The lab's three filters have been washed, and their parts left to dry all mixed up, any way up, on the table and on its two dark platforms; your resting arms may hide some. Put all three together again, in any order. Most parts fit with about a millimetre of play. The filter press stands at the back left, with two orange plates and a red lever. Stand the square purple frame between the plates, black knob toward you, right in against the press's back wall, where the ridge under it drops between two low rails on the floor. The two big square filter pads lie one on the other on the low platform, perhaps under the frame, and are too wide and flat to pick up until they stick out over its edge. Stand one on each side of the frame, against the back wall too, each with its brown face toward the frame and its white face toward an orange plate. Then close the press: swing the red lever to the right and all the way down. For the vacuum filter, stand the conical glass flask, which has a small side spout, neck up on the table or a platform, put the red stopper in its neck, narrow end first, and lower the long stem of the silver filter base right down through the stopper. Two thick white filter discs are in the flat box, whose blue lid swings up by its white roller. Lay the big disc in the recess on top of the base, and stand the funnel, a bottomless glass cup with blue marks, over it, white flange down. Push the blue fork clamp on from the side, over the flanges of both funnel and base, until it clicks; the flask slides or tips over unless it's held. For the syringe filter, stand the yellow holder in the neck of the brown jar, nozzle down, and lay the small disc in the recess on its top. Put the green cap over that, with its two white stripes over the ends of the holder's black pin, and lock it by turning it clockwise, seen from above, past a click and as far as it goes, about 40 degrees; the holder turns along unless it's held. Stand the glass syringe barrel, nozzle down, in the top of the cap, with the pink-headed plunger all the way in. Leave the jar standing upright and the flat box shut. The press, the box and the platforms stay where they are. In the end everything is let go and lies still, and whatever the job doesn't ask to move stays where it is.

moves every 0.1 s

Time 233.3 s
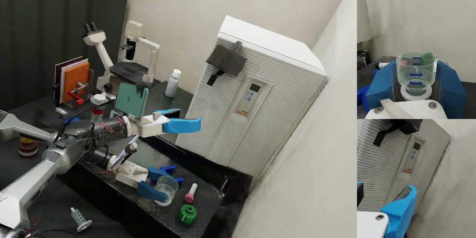C530 R538584408582492557552467421060 L540641390596500473473500404063

L487504525
L468508529
L448503516500505502490
L436497503498510504490
R502508501500501502500 L429495488497514507490
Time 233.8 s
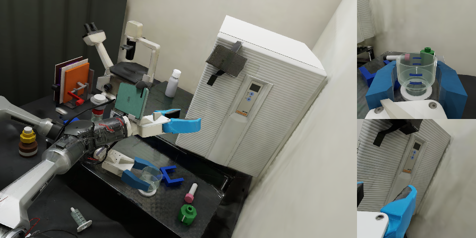C530 R538585409582492557552467421060 L523641396594502467467497406063

R504516503500501504500 L426494477497517508490
R508534506500503508500 L424494471496518509490
R511549508500504511500 L423494468495518509490
R515565509500506513500 L422494470495517510490
R517573510500508514500 L421494473495516510490
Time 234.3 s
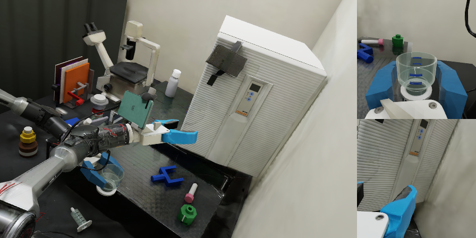C530 R541601413583503555554473420060 L493640386584513447449487415063

R517575510501508513500 L420491479495514511490
R516574509501508512500 L419490483494512511490
R513562506501507510500 L425478497495506509490
R510551503501506507500 L432467510496502507490
R508536499501505505500 L452453527499495501490
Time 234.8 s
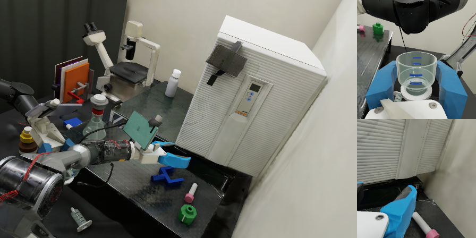C530 R545628419585517549552481416060 L464632385576520439443476421063

R507528497501504503500 L469445537500490497490
R506515495500504501500 L485443546502486493490
R506507493500503500500 L496440551503484491490
R505502491500503499500 L503442555504483489490
R505500491500503499500 L508445560504481489490
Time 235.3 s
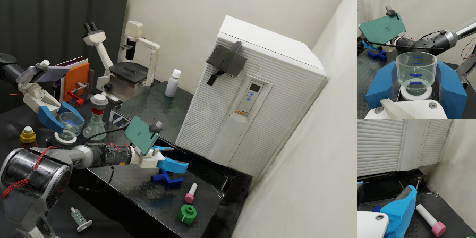C530 R545634420585519548551483416060 L460611405588515455457485411063

R504500491500503499500 L512451566504479489490
R504501491500503499500 L514453570504478489490
R504501493 L515458574503478490490
R503501495 L517464576503478491490
R501500497 L516474574502479492490
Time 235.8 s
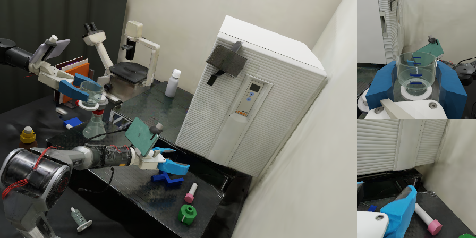C530 R546634418587518546549483415060 L466596432598506482482497402063

L514480570502480493490
L509491552501485495490
L505499537501489496490
L502506521500494497490
L500511511500497498490
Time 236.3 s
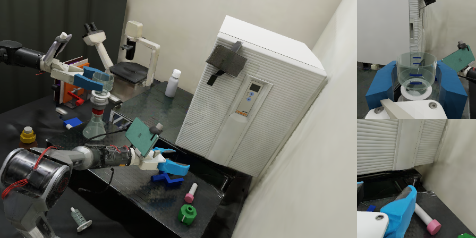C530 R546634418587518546549483415060 L469596448600501498498500400063

L500509507
L499504506
L499500505
L499498504
L499498504
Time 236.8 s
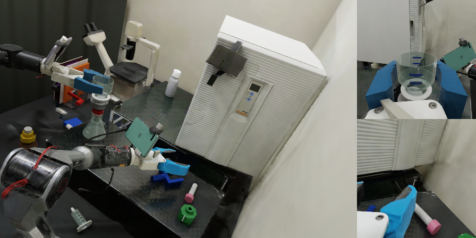C530 R546634418587518546549483415060 L469598448600501498498500400063

L499498504
L499499504
L499499503
hold
hold
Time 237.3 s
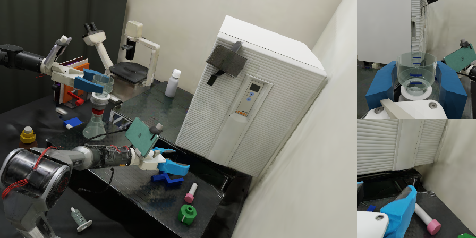C530 R546634418587518546549483415060 L469598449600501499499499400063

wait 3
L498500501
L496500502502500499490
L497500502
L498499500
L499498498
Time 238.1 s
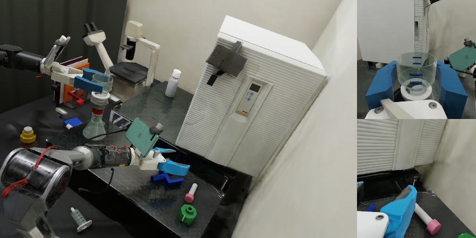C530 R546634418587518546549483414060 L468598452600500501501501400063

L499498497
L499498496
L500498496
L500498497
L499498497
L499498497
L500498497
L500498498
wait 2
L500499497500500501490
L500499494500500502490
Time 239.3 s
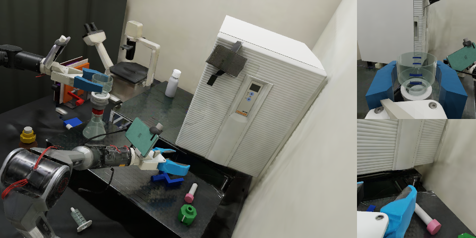C530 R546634418587518546549483414060 L468598451600500500500500400063

L500499495
L501500497
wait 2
L501501502
L501503502
L500505501
L501507501
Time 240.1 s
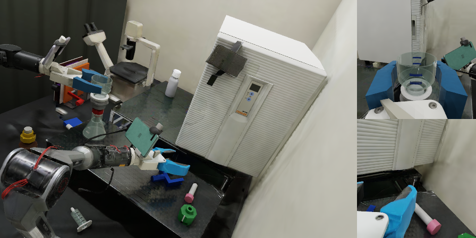C530 R546634418587518546549483414060 L468599449600502499499500400063

L501509501
L501509501
L501509501
L501511502
L501514503
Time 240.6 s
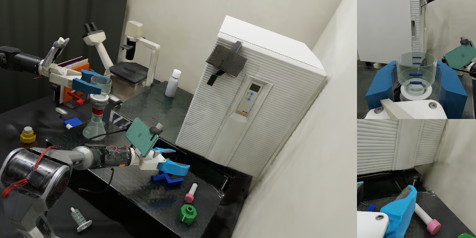C530 R546634418587518546549483414060 L468599449600500499499502400063

L501514503
L502514503
L502514503
L502514503
L502514503
L502514503499499503490
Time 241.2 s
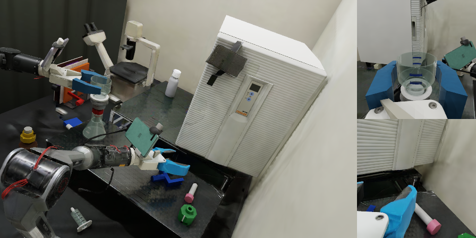C530 R546634418587518546549483414060 L468599449600499500500502400063

L502513503
L502512502
L500500500500500500490
L500500500
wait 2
L499498500
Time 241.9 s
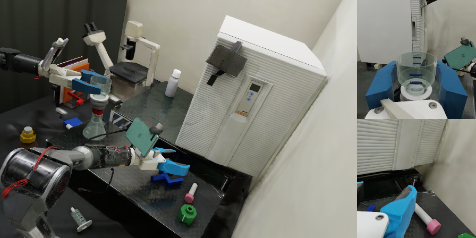C530 R546634418587518546549483414060 L468599449600499500500502400063

L498496499
L498495499
L500495501500500502490
L501495503499500503490
L501496503
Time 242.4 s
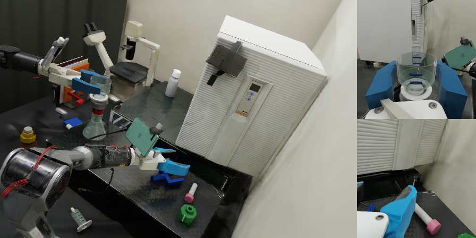C530 R546634418587518546549483414060 L467599449600501500500501400063

L501495503
L501495502
L501495502
L501497502
L501499502
L501501502
L501503502
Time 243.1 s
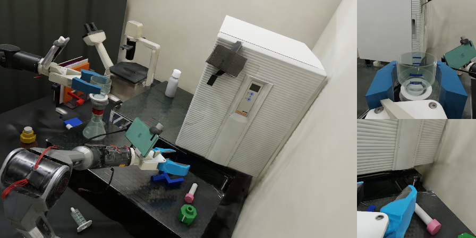C530 R546634418587518546549483414060 L468599449600502500500500400063

L501506502
L501508502
L501511502
L501514502
L501514502
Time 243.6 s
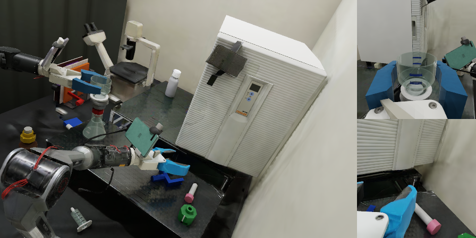C530 R546634418587518546549483414060 L468599449600500500500502400063

L501513502
L501513503
L501513503
L500513503
L500513503
L501513502
L501512502
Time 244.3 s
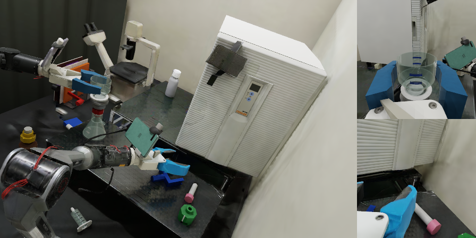C530 R546634418587518546549483414060 L468599449600499500500502400063

L501512502
L500509501
L500506501
L500506501
L500504500500500501490
L499501500
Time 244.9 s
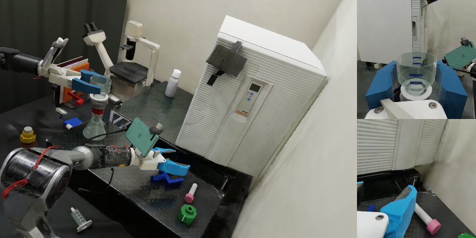C530 R546634418587518546549483414060 L467599449600499500500501400063

hold
L499499500
L499496500
L501497502500500502490
L502497504499500503490
L502497503
L501497503
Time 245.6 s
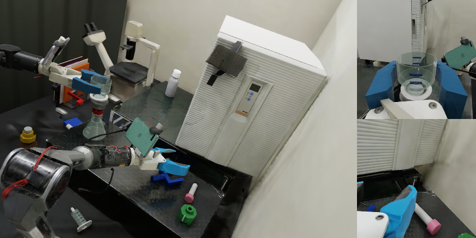C530 R546634418587518546549483414060 L468599449600502500500500400063

L501497502
L501497502
L501499501
L501501502
L501503501
L500505501
L501507501
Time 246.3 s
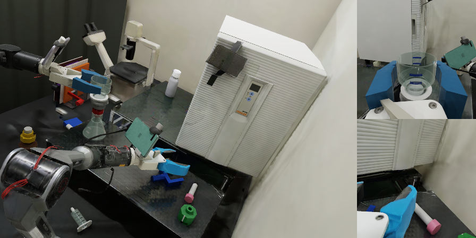C530 R546634418587518546549483414060 L468599449600502499499500400063

L501510501
L500513501
L500515502
L500515502
L501515502
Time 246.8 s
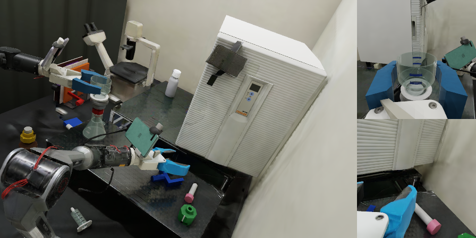C530 R546634418587518546549483414060 L468599449600499499499502400063

L501515502
L501514501498500503490
L501514501498500503490
L501514501498500503490
L501514501498500503490
L501514502498500503490
L501515502498500503490
L501511501
L500508501499500502490
L500508501
L500505500
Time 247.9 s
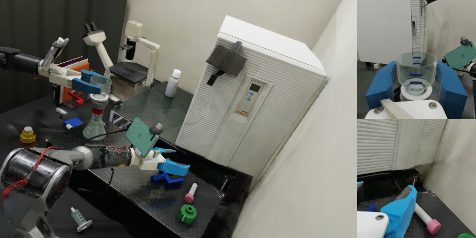C530 R546634418587518546549483414060 L468599449600499499500502400063

L499503500
L499502500500500501490
L499500500
L499497499
L499497500
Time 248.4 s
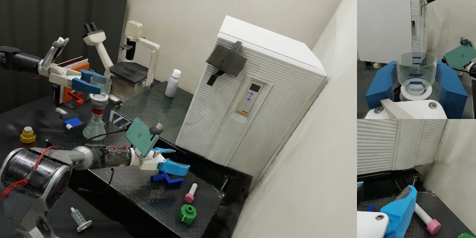C530 R546634418587518546549483414060 L468599449600500499499501400063

L500497502500500502490
L502497504499500502490
L502497504
L501498503
L500497502
